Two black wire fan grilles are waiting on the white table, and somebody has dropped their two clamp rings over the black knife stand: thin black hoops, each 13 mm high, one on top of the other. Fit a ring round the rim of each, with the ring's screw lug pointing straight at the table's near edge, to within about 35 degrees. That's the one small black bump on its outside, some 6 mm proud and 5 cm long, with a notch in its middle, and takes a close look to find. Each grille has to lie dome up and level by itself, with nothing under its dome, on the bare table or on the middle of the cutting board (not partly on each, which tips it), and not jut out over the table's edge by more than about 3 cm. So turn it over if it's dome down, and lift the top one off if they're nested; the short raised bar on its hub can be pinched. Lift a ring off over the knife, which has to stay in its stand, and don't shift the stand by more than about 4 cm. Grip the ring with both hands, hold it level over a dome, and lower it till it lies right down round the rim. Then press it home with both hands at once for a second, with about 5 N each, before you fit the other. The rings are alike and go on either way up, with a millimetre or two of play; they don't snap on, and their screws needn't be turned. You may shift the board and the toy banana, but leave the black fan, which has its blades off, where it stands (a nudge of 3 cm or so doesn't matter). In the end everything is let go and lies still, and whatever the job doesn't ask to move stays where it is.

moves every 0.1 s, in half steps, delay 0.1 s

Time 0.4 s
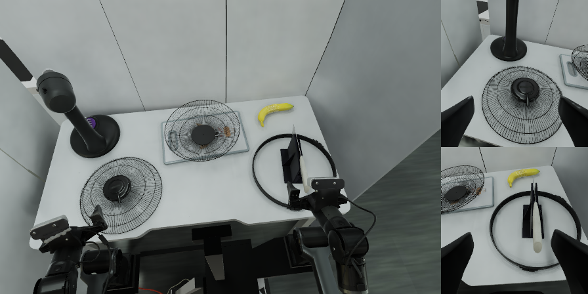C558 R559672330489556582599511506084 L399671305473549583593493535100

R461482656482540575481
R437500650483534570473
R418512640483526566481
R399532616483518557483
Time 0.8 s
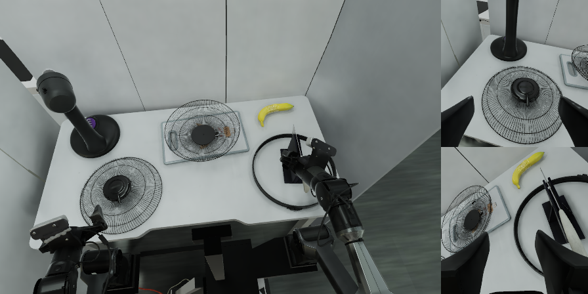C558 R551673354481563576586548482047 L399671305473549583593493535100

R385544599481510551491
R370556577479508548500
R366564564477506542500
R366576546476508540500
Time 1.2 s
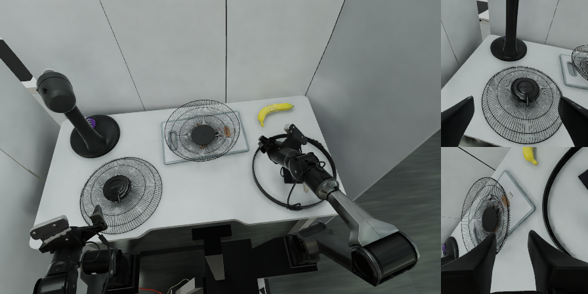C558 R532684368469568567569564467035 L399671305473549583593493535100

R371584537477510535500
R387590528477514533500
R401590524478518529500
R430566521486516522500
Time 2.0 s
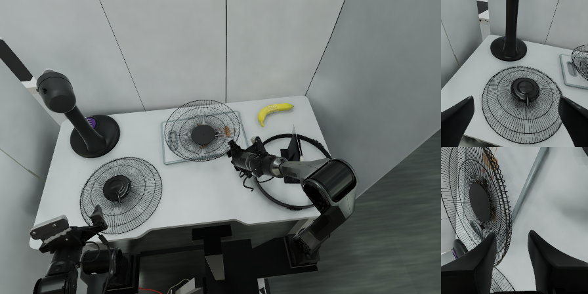C558 R505710374459573554547568443035 L399671305473549583593493535100

R493492510
R493492508
R493494508
R496494507
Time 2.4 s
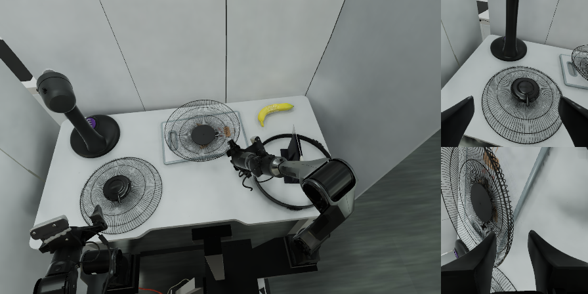C558 R505710374459573555546569443035 L399671305473549583593493535100

R497496505
hold
hold
hold
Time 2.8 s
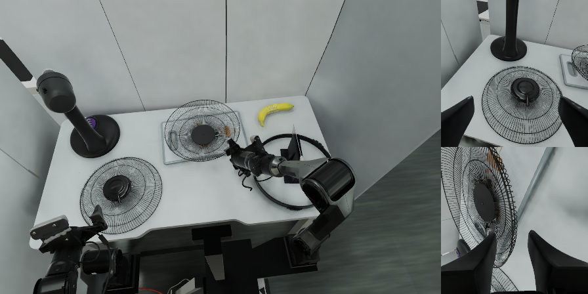C558 R504709375459572556545569444035 L399671305473549583593493535100

hold
R497508505
R494514511
R486530522499502502500
R479542530
R474550536
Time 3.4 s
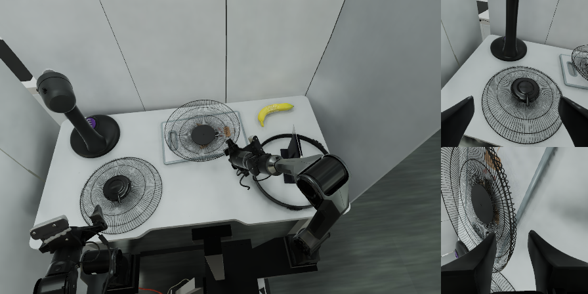C558 R502713377459572556545569443035 L399671305473549583593493535100

R473552538
R476542532
R481532526
R489518517
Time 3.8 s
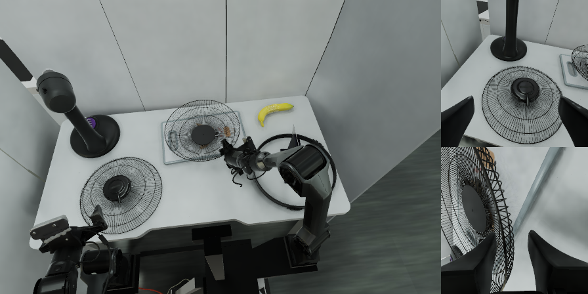C558 R498721382459572556545569443035 L399671305473549583593493535100

R494508511
R500502504
hold
hold
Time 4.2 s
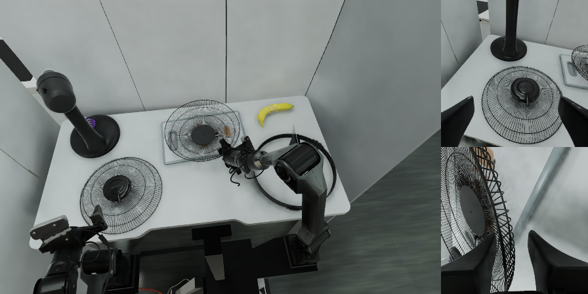C558 R497723384459572556545569444035 L399671305473549583593493535100

hold
R504500502497502501466
R504500502497502501466
R504490502498502499481
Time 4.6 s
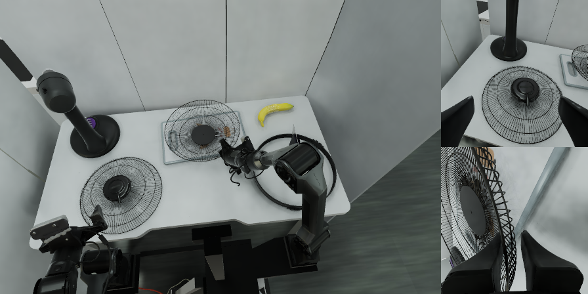C558 R496722385458571556544570444014 L399671305473549583593493535100

R507490495496502498491
R507474495497500496491
R506456494496500498491
R504452497
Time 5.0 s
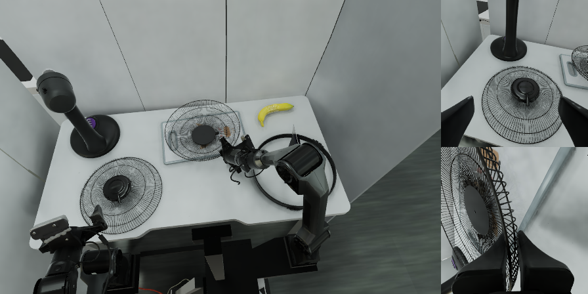C558 R497721384459572555545569443010 L399671305473549583593493535100

R499452502
R495458509504502505491
R493462512506502506491
R492464514508502507491
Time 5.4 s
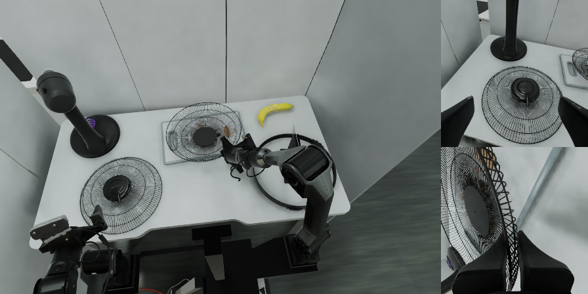C558 R498719382461576552547565440010 L399671305473549583593493535100

R491466513510500507491
R491466513510500507491
R491466513510502507491
R492468514511500506491
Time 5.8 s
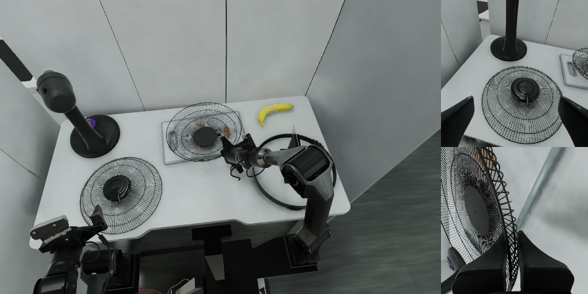C558 R498718382461576552546565440010 L399671305473549583593493535100

R492472514509500505491
R493480510506500506491
R493486508505500503491
R496490507
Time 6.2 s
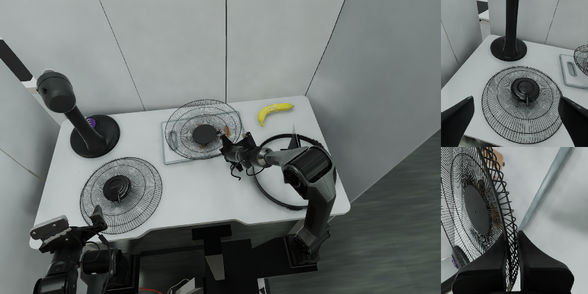C558 R498716383460574554545567441010 L399671305473549583593493535100

R497494505
R498496504
hold
hold
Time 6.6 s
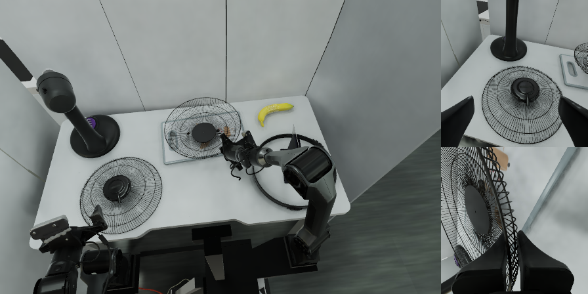C558 R497715384459573555545568442010 L399671305473549583593493535100

hold
hold
R500482500502498501491
R502466501
R510426510510490494491
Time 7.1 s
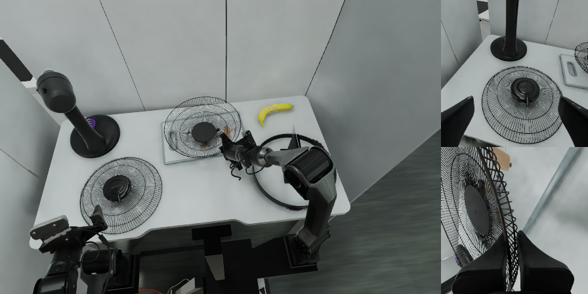C558 R497713384459572555545569443010 L399671305473549583593493535100

R518398517518484487491
R529376531534474475491
R536368542546468466491
R541374554560464455491
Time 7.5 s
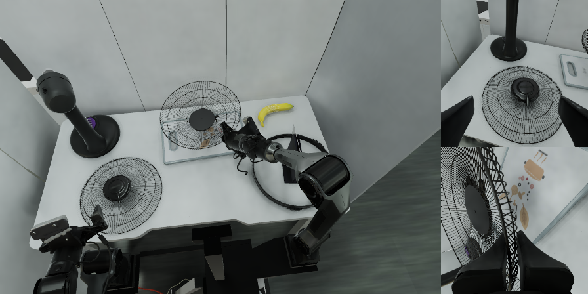C558 R499695389457566561553573458010 L399671305473549583593493535100

R542380561569462448491
R536396567575462441491
R530404571580464436491
R520418568581466435491
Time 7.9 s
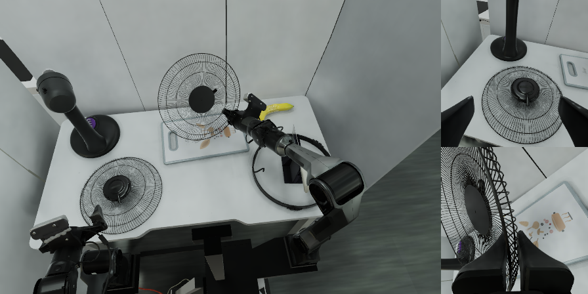C558 R505676399458552575578562500010 L399671305473549583593493535100

R512434559576472439491
R505460541554484454491
R501476537553488452491
R498482538559488445491
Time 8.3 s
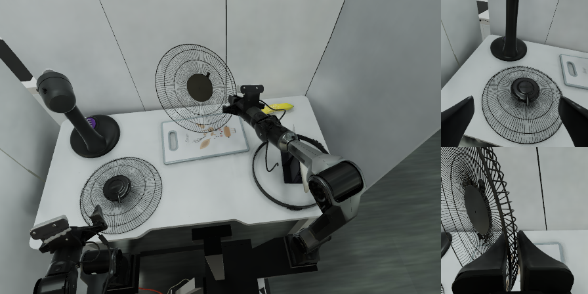C558 R507665408458533584590525536010 L399671305473549583593493535100

R486486534567484434491
R479492527569482431491
R466502513569482426492
R456510501569482423491
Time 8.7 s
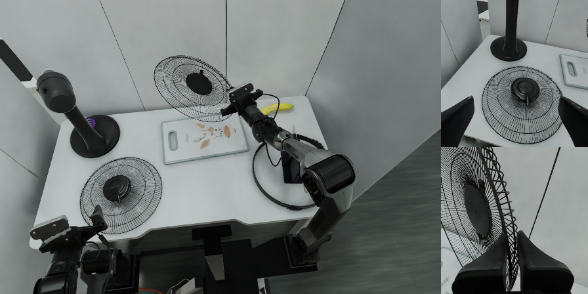C558 R505661414457515589585475545010 L399671305473549583593493535100

R444516490565484421491
R434520483563484421491
R425526475563484418492
R420532471559484416492
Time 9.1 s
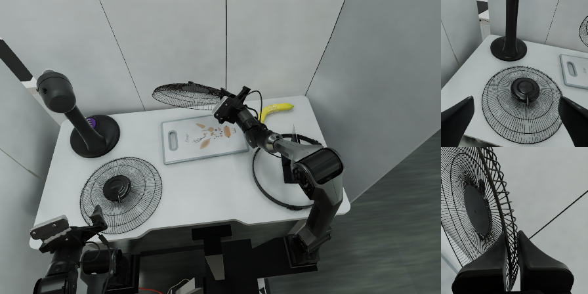C558 R497662413451502587556424533010 L399671305473549583593493535100

R421538466554484420491
R424540464550484425492
R443536471538488446491
R458534477527492462491
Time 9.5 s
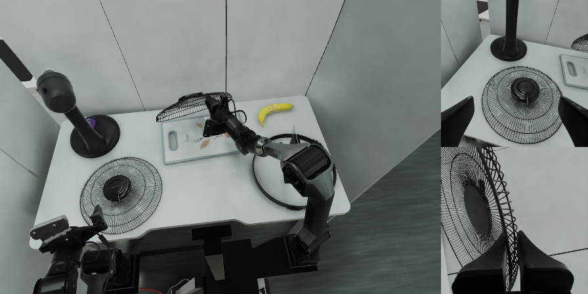C558 R485667408443501582512401510009 L399671305473549583593493535100

R480532482511494479514
R495532484499496488512
R511544476486498488528
R518568467475498482520
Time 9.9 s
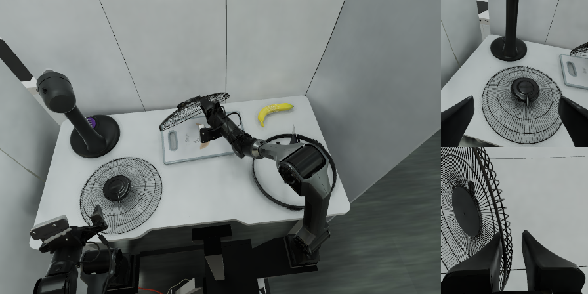C558 R481668405440498580501400499026 L399671305473549583593493535100

R524590460466498475529
R525606459460498469521
R524622460453498465529
R523632462449498464521
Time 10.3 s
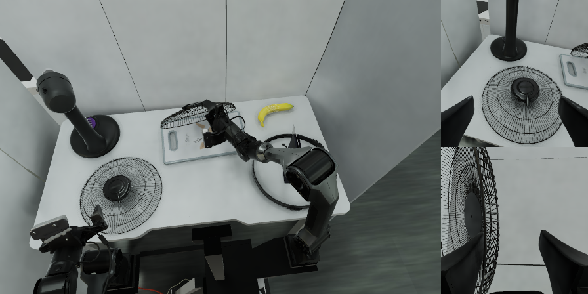C558 R485672401440510580494401508066 L399671305473549583593493535100

R522632464453498465521
R524630463455500466512
R524630463455500469505
R524630463457500470500
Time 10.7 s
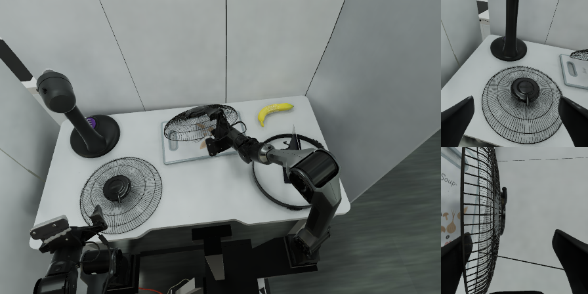C558 R487685397443532576480405525092 L399671305473549583593493535100

R524630463461500472500
R524636463461500472500
R524638463461500475500
R523636462463500476500
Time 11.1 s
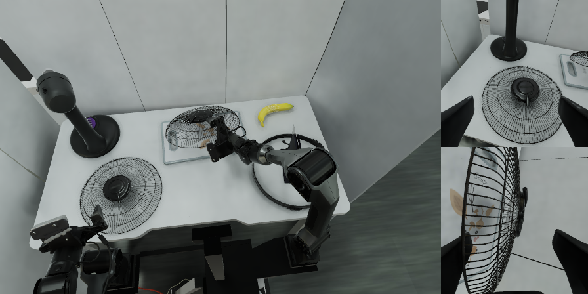C558 R489697394447547570471412537092 L399671305473549583593493535100

R523630462467500477500
R524626463469500481500
R530612457473500483500
R533596452476502485500
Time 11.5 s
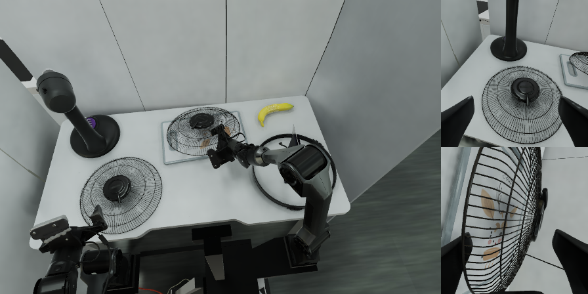C558 R491708392450555566466417544092 L399671305473549583593493535100

R538572443482500488500
R543554437483500489500
R546532436484500491500
R545512438486500492500
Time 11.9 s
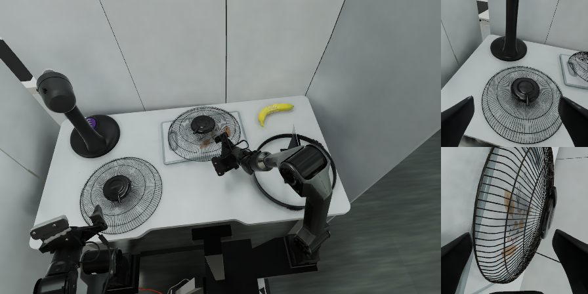C558 R495712386451558565464419546092 L399671305473549583593493535100

R537510447486502492500
R533524452482500491500
R527544458480500487500
R523556462478500486500
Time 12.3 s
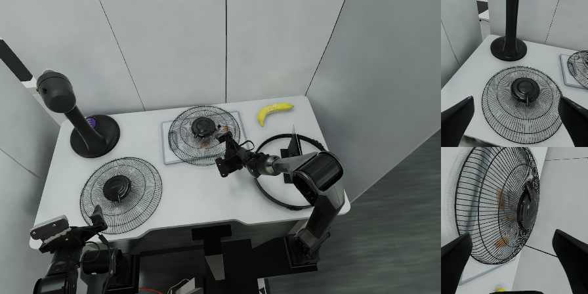C558 R498705383449554567467416543092 L399671305473549583593493535100

R522564464478500486500
R521564466478500486500
R521562466478500486500
R520562468477500488500
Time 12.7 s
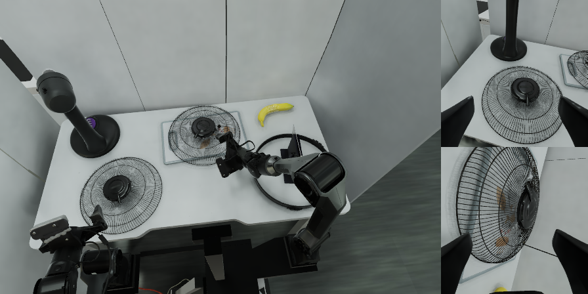C558 R498705382450555567466417543092 L399671305473549583593493535100

R518554471481500490500
R512538482486502492500
R506522489494500494500
R502510496
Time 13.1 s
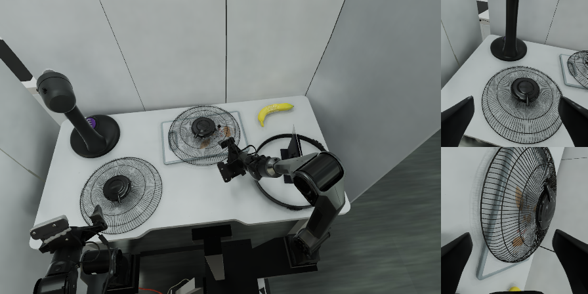C558 R501711379453563562463422550092 L399671305473549583593493535100

hold
hold
hold
hold
R503500504493508505500
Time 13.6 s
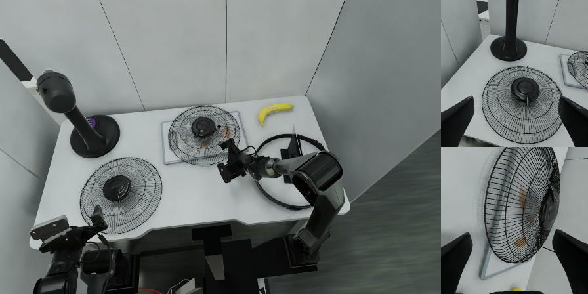C558 R501712378453563561462423550092 L399671305473549583593493535100

R506500506485514510500
R516504513467534519479
R520502522455550528479
R527500530448562533472
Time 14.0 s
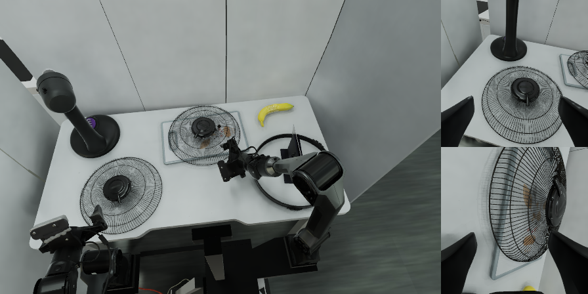C558 R502713378456568559472427563077 L399671305473549583593493535100

R532500533443572538481
R537500533444578536473
R537502532443580535481
R539502533445584534483
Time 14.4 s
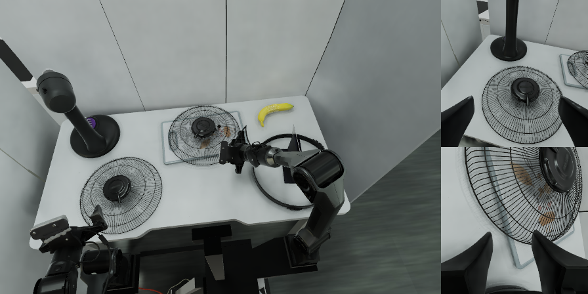C558 R507714383465578552514449585039 L399671305473549583593493535100

R542502532447586531491
R545500531451588528500
R548500533453588524500
R551502532456590522500
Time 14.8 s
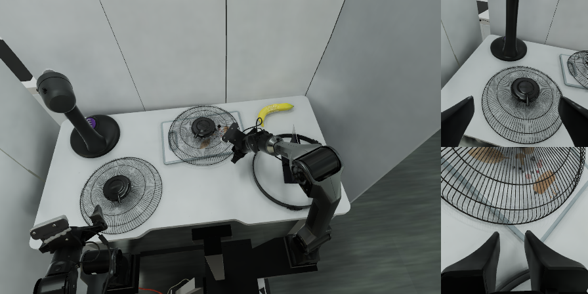C558 R513715387475587542562481577027 L399671305473549583593493535100

R552502530458592518500
R556502528460594515500
R557502529461594513500
R559504525462594511500
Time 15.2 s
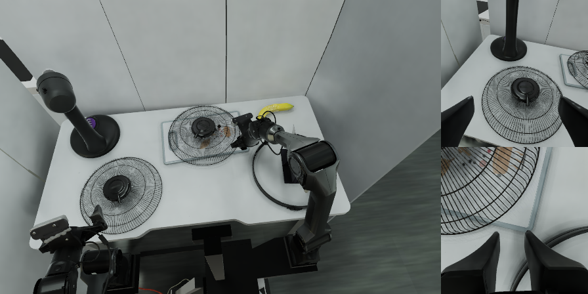C558 R521717391485594530593504536027 L399671305473549583593493535100

R560504523464596508500
R561506522466596504500
R562506520467598503500
R561506517469592499500
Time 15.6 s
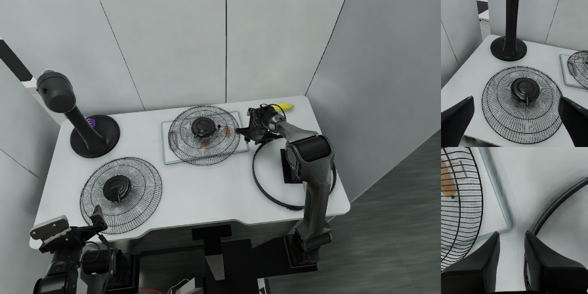C558 R529718395493599515598510481027 L399671305473549583593493535100

R559506513472586496500
R545502509480564496500
R535500507487546495500
R522496505494524494500
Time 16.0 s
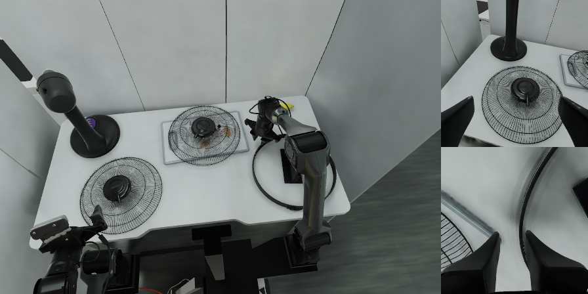C558 R536720397497600503579504439027 L399671305473549583593493535100

R515494506497512496500
R513492505
R511492506
R511492506
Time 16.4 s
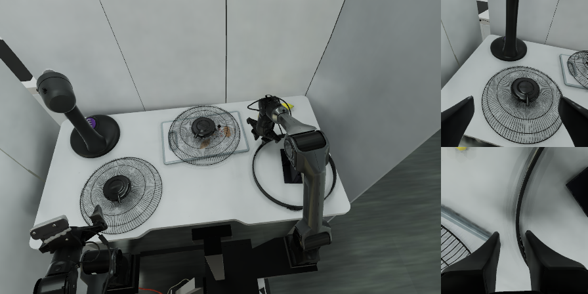C558 R537721397498600501575502434027 L399671305473549583593493535100

R511492506
R509494505
R506496501
hold
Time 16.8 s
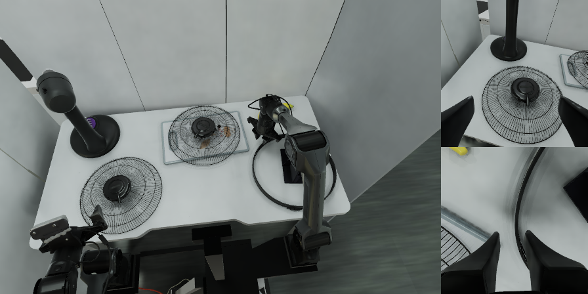C558 R538720397499600501575501434027 L399671305473549583593493535100

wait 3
R501508498
R500518496
R499536493
R501550489
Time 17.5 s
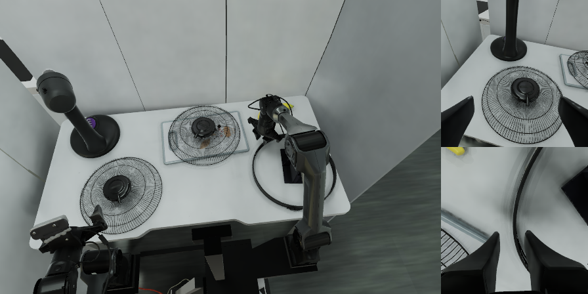C558 R539721397500600500575500433027 L399671305473549583593493535100

R498552495
R499546497
R497530501
R499518502
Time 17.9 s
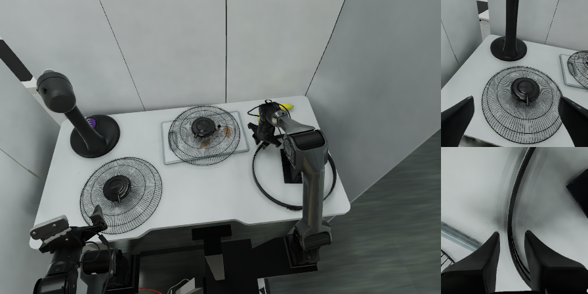C558 R539727395500600499574500433027 L399671305473549583593493535100

R499510502
R498508499
R498510499
R498508499
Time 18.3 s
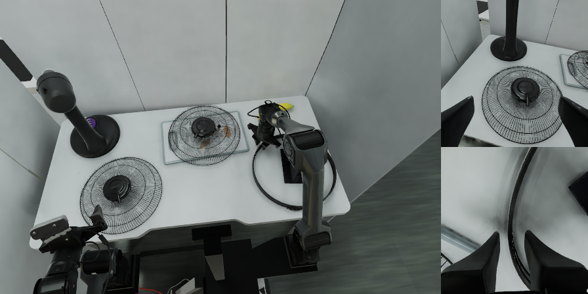C558 R539728395500600500574500433027 L399671305473549583593493535100

R497506501
R499504502
hold
hold
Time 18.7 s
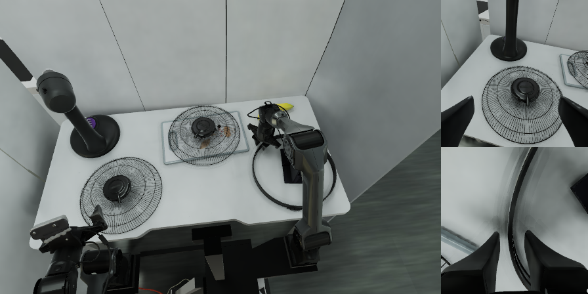C558 R539729396500600500574501433027 L399671305473549583593493535100

hold
hold
R498500499501498498479
R498500499501498498479
R501496498499500497493
